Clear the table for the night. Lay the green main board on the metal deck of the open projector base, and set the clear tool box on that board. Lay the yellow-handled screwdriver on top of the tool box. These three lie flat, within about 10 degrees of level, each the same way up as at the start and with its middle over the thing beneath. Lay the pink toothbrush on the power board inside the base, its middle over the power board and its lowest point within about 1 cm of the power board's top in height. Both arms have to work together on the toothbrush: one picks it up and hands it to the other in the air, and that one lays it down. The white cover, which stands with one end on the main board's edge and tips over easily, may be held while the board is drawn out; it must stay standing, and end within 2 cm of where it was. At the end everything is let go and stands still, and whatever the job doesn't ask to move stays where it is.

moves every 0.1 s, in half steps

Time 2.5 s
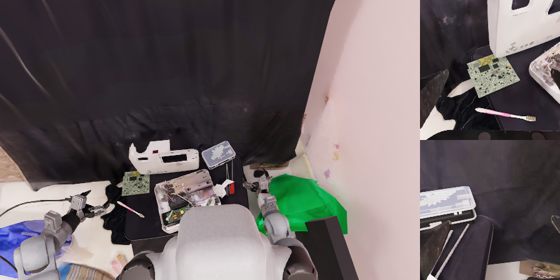C561 R549772360482527595598498520102e589748203 L384736320526558577595500468101e398706179

R481488505498488498460 L497518507498496487460
R462476507497476495460 L491538515497492475460
R430448517494454491460 L483572527491484451460e465486524
R402432522490436486467 L477596536488478435463e450482537
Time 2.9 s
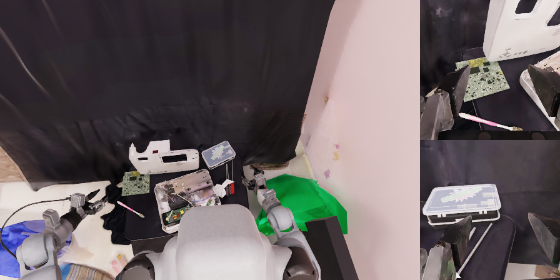C561 R537768361460534585590497543057e599747214 L383744324534552578594475476056e393707183

R391412530495428485479 L469622535483476428475
R388412532493426484489 L465624536485474426486
R388418532491424484500e592450745 L464622540486472424500e442508571
R390420534491424484500e559428759 L466624540484472424500e436498584
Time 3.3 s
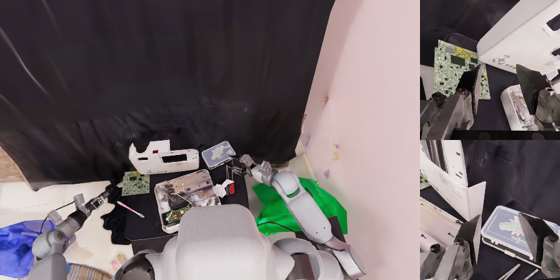C561 R513751365425544550553495584042e617742256 L379766333546536581568427495037e383709195

R395428537491426482500 L465630534481476427500
R389426536489424482500 L465628534483476428500
R401430538491434484500e436414724 L465614532485478436500e467546598
R414436537492442486500e424402687 L470600529488480445500e484552586
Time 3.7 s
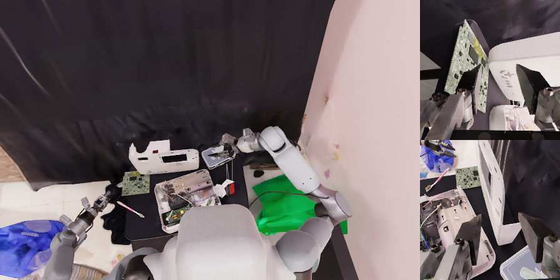C561 R494739368416553510510498599042e613730297 L374785340547522585528405509037e375715211

R445460530496462491500 L478572520491486464500
R467480524495478493500 L487550516495490475500
R488496512497492495500e486466534 L490520510498494487500e498514522
R495496507e500478512 L493506505e492494513
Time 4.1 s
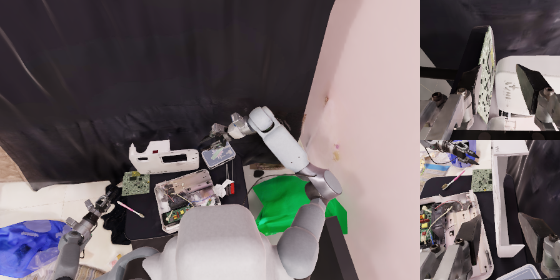C561 R486733372418557492490501600042e603719315 L371795343545517588508401515037e375723220

R504504503
hold
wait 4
R490508500 L504512509507500497500
R478516498 L511524516516500493500
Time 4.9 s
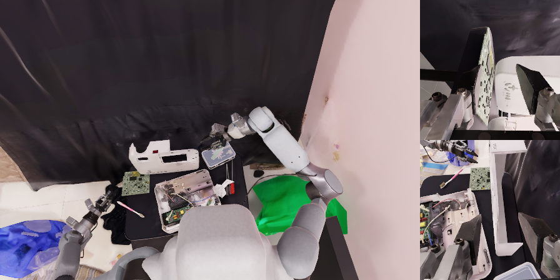C561 R486734373419558492491500600042e604718315 L371795344545515588508401513037e375724221

R467524494 L515536527521498488500
R463530493e492492511 L514540535521498488500e530576577
R461530493e492490511 L513528541512498492500e514540566
R465530493 L513522539
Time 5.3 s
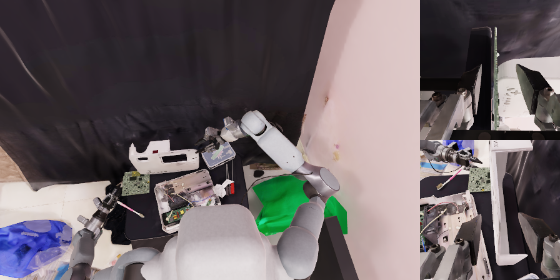C561 R479739372419558492491500600042e602718317 L375802350545500589500400500037e381738233

R463528493 L513508537
R461530493 L519504538
R471526494 L516504532
R476518496e494490509 L515500527e492492521
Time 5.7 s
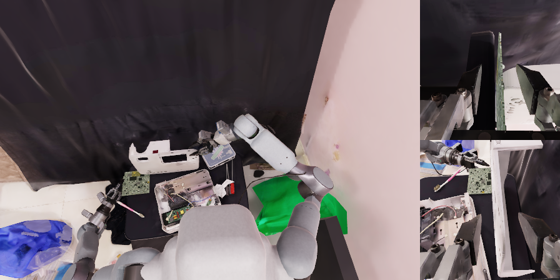C561 R471744370419557492490500600042e598721318 L378803358544499590500400499037e382740237

R488510498498500500460e503486507 L510502514500500500464e489488516
R500506500500500498460 L506504503500502502464
R504502503500500500471 L500502498500500502475
R502500500500500500490 L500502500500500502495
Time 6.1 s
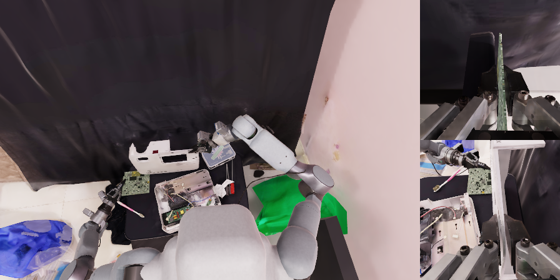C561 R470745370419558492490500600008e598719319 L379803359545499589500400499007e381739239

R500500500500500500493 L500500498500500500494
R500500500500500500493 L500500498500500500494
R500500500500500500493
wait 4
L482500499
L464500497
L446496496
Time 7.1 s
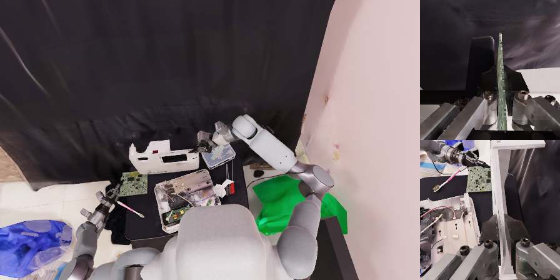C561 R470745370419558492490500600008e598719319 L376803358545500589500400499007e381739240

L440494495
Re509480504 L449462488
Re511474504 L460432484e457438470
L506404458e438390427
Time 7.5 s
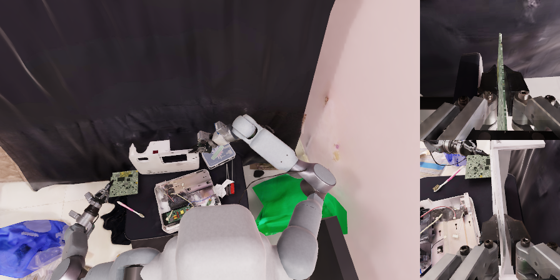C561 R470745370419558492490500600008e599716320 L365796356543500590500400499007e377734240

L551402436
R500500500500500500533 L588406423499506496494
R500500500498502500533 L593404426499506496494
R500500500498502500527e509474504 L616426444496504499494
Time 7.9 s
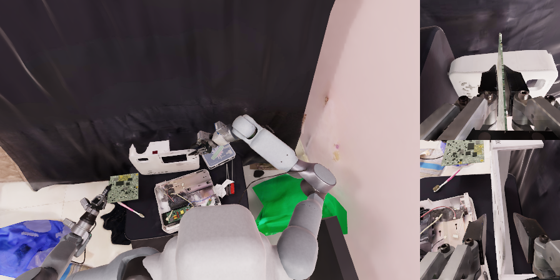C561 R470745370419558492491501600035e599716320 L376773342542499591503400498007e364698233

R500500500500500500510e511472506 L640454461493502503494
R520488504 L659482475493500505494
R534476502 L658500483491496506494
R561458511 L650494492493492503494
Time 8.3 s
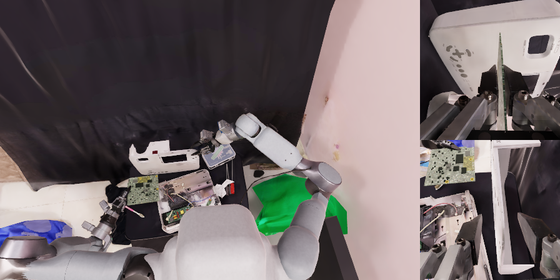C561 R475743371419558492490501600040e603711318 L404770338539506592510401502007e362678253

R575448512 L648482501497494504494
R592476529522500502540 L646478505499494504494
R600512543542500504540e570480444 L645474507499492504494e495564406
R607546549551500501532 L643476508499492506494e508606357
